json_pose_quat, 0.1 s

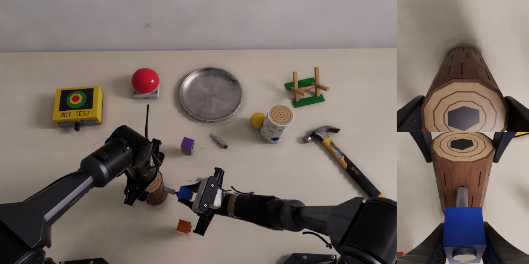R 195 32 93, 30 81 -51, 94 -34 2, 28. L 228 126 116, -1 -1 -100, 94 -35 0, 70. Camera 1 1 876, 43 0 -90, -2 -100 0
{"right": {"position": [0.195, 0.032, 0.093], "rotation": [0.278, -0.710, -0.501, -0.410], "gripper": 0.028}, "left": {"position": [0.228, 0.126, 0.116], "rotation": [0.001, 0.822, 0.569, -0.005], "gripper": 0.070}}

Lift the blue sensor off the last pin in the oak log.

{"right": {"position": [0.184, 0.011, 0.116], "rotation": [0.286, -0.693, -0.496, -0.438], "gripper": 0.017}, "left": {"position": [0.228, 0.128, 0.113], "rotation": [0.000, 0.824, 0.566, -0.002], "gripper": 0.050}}
